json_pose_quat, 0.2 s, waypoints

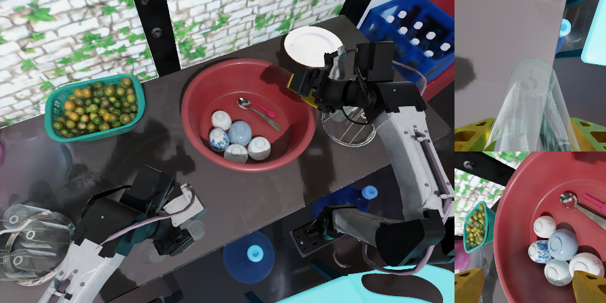R 335 -334 282, 72 34 -60, -28 -65 -71, 67. L 157 74 191, -8 -31 -95, -97 -19 15, 52. Camera 41 4 808, 37 -17 -91, -41 -91 0
{"right": {"position": [0.335, -0.334, 0.282], "rotation": [0.310, -0.848, 0.283, -0.323], "gripper": 0.067}, "left": {"position": [0.157, 0.074, 0.191], "rotation": [0.148, 0.767, -0.620, 0.066], "gripper": 0.052}}

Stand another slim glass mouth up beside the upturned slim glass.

{"right": {"position": [0.349, -0.427, 0.266], "rotation": [0.126, -0.914, 0.213, -0.323], "gripper": 0.066}, "left": {"position": [0.152, 0.099, 0.154], "rotation": [-0.002, 0.716, -0.698, -0.004], "gripper": 0.046}}
